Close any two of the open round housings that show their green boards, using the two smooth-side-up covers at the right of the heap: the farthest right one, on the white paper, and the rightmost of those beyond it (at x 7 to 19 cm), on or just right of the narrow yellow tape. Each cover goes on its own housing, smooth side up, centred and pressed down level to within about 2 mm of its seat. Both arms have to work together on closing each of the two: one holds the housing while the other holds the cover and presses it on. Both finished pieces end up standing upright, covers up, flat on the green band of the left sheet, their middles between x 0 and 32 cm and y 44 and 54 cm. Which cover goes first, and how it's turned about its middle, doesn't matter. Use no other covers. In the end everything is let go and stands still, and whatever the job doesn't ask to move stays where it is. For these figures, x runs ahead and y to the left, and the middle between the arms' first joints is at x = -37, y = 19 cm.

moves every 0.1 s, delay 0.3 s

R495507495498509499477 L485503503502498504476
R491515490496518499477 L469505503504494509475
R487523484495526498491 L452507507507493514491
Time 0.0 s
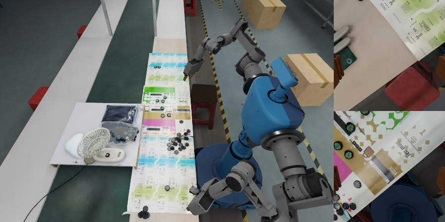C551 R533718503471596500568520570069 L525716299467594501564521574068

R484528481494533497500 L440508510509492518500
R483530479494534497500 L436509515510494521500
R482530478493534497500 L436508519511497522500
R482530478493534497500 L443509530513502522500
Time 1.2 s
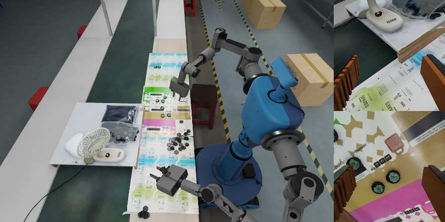C551 R513749480488599503576511436047 L482729341424540551561518577045

R488526483495522498500 L550525537506518499500
R489529486497511499500 L552524531505517497500
R489533485 L554523528504517496500
R491528488 L547520520502515497500
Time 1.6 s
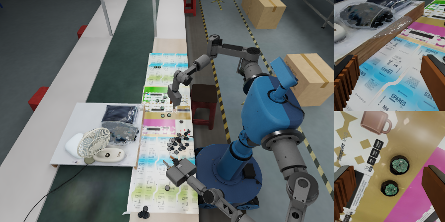C551 R506760472492600498538501407047 L501738361442531575581510558045

R494522491 L539517514502511497500
R497512496 L528513508501508498500
R500504498 L519509505501505498500
L509505501
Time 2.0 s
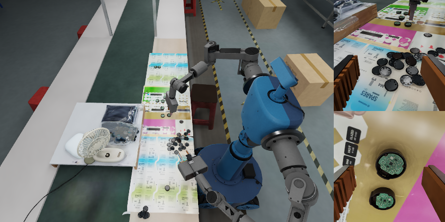C551 R501772467492600497532500405047 L522746373463528589592502538045

L501503498
L498502497
L498502497
L498502497
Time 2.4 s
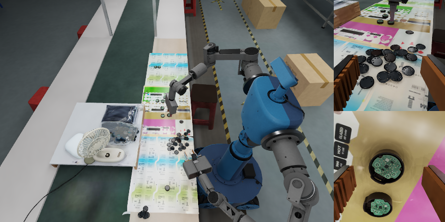C551 R501774466493600497532499405047 L529749376470527591595499532045

L498502497
L499501498
hold
R499504501
R499509501
R500511500
R500511500
R500507500
R500504500
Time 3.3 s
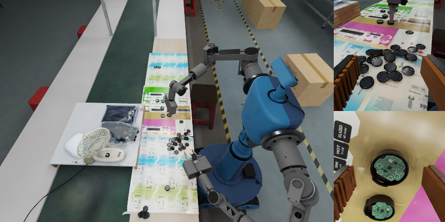C551 R501776466492600497532500405047 L529749376470527591595499532045

R500501500501500500477
R500500500501500500477
R500500499500500500492
R500500500500500500495
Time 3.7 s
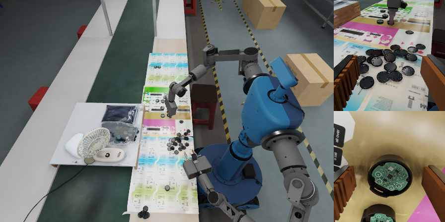C551 R501779466492600497532500405039 L529749376470527591595499532045

R501500500500500500495
R500500500500501500495
R500500500500501500505
hold
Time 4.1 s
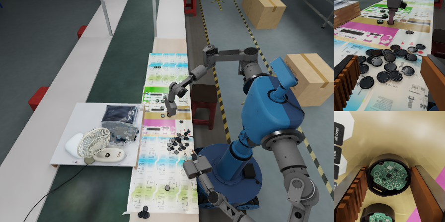C551 R500779466492600497533500406029 L529749376470527591595499532045

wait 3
R501485499 L501504515502501500500
R501470497 L503507530504502501500
R512471478 L506511548507503501500
R524478458 L506514560509503502500
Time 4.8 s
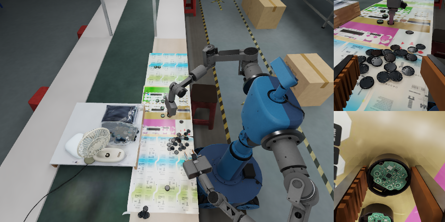C551 R501778465492600497532500405029 L529750376470527591595499532045

R530482449500500499500 L506513559508502501500
R531484446 L505511552507502500500
R531486447500500500500 L501511542504502500500
R529487450500501500500 L497511536
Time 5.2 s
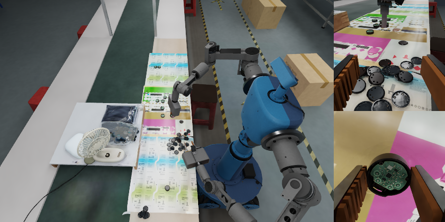C551 R508767454492600498531500405029 L531755396472517595596501528045

R524493458 L495510527
R521499465 L497507521
R516502474 L498504511
R512504480 L500501503
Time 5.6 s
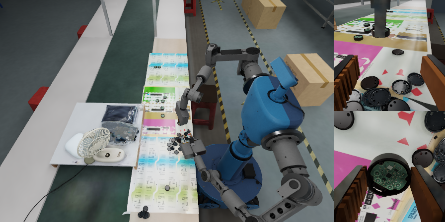C551 R520762433493600498529500404029 L530760413474513596596499527044

R506503490
R502501497
hold
hold
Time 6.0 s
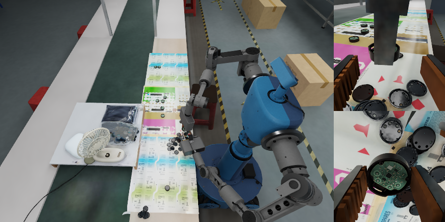C551 R526762423493600498529500404029 L529761417474512596597499526044

L496502508501501500500
L492504515
L494502518
L497501517
L499500509500501500476
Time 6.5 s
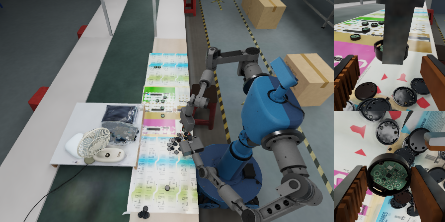C551 R526762423493600498530500404029 L528763418474512596597499526044

L500499503500501500476
L500500500500500501491
L500500500500500500492
L499500500500500500492
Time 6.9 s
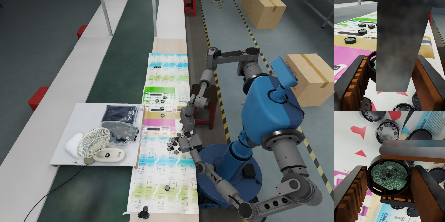C551 R527762423493600498529500404029 L527763424475512596597498525029

hold
hold
hold
hold
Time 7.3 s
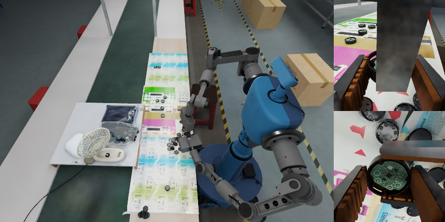C551 R527762423493600498529500404029 L527763424475512596597499525029

hold
R500500500500500500514
R500500500500500500508
hold
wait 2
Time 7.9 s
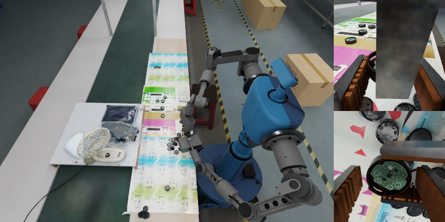C551 R526762423493600498530500404038 L527763424475512596597499525029

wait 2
R500491500
R500483500
R498485513500500500505
R497490526500499500505
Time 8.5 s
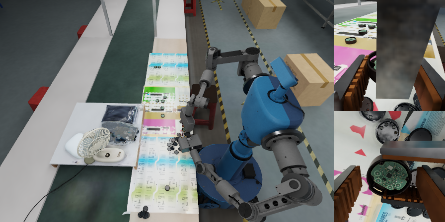C551 R526762423493600498530500404038 L527763424475512596597499525029

R494507544500499499500
R494521556500498498500
R495532549
R496538537
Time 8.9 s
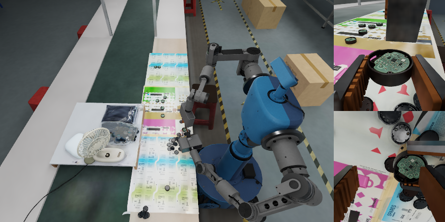C551 R526758430493600498531500405042 L527763424475512596597499525029

R498532523
R499524514
R499512506
R500504502
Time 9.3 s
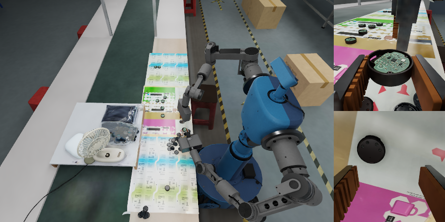C551 R524770448495600498532499405042 L527763424475512596597499525029

hold
hold
R498501502501499499500
R497503504
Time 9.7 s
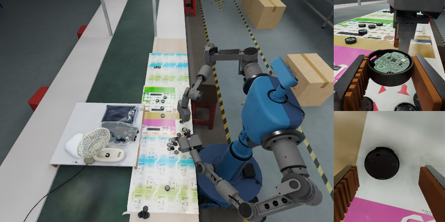C551 R524775450495600498532499405042 L527763424475512596597499525029

R498505503
R499506501
R500508500
R500509500
R500506500
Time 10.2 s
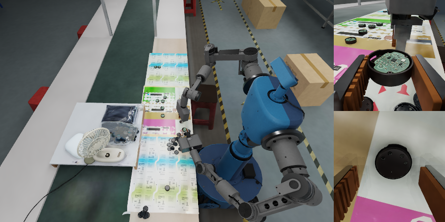C551 R523776452496600499532500405042 L527763424475512596597499525029

R500504500
R500503500
R500502500
hold
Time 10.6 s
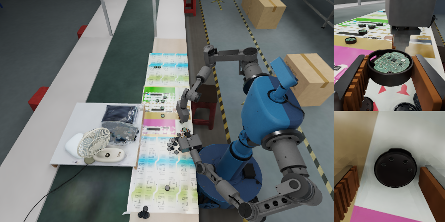C551 R522779452496600499532500405042 L527763424475512596597499525029

hold
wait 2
R500500499500500500483
R500500499500500500483
R501500500500500500494
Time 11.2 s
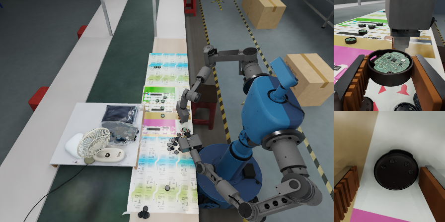C551 R522780452496600499532500405042 L527763424475512596597499525029

hold
hold
hold
hold
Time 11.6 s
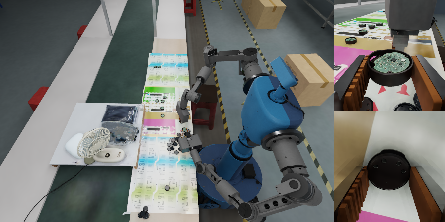C551 R523780452496600499533500406028 L527763424475512596597499525029

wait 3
R500489498
R500477497
R501466483500497500500
R502461470500495500500
R504459460500494500500
R504458456500493500500
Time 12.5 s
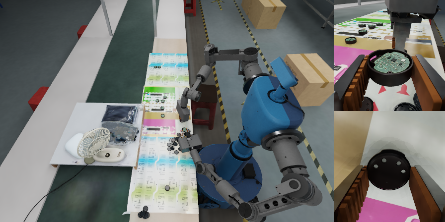C551 R523774450496600499533500406028 L527763424475512596597499525029

R504472455500493501500
R505486456500494501500
R504500469500496500500
R503509481
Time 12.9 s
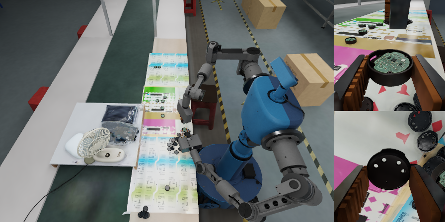C551 R524757434496600498541500409028 L527763424475512596597499525029

R502510491
R501507497
R500503500
hold
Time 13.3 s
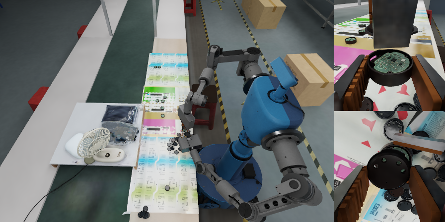C551 R526757423496600498545500411028 L527763424475512596597499525029

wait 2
R500501499
hold
R500502499
R500504500
R500506500
R500507500
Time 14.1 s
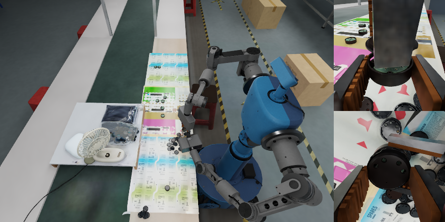C551 R526759423496600498545500411028 L527763424475512596597499525029

R500507499
R500506500
R500505500
R500505500
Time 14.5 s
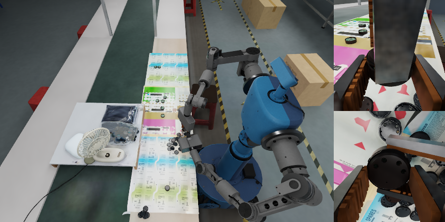C551 R526761422496600498545500411028 L526763424475512596597499525029

R501503500
hold
hold
hold
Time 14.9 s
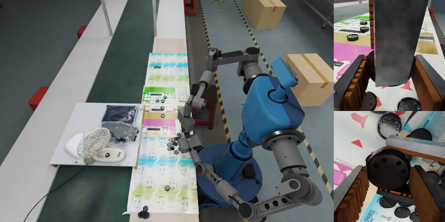C551 R525763422495600498546501411028 L526764423475513596597500526029

R501498500500500499509
R501496500500500499509
R501488500
R500480500
R495484515 L499502485499499500490
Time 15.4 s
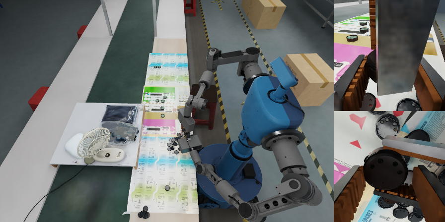C551 R526762421496600498546500411035 L526764423475512596597499525029

R491490530 L498502471
R475501541499503502509 L494503453498497499490
R462509546498505504509 L494503442497496499490
R457516547498506504500 L493504435497496499490
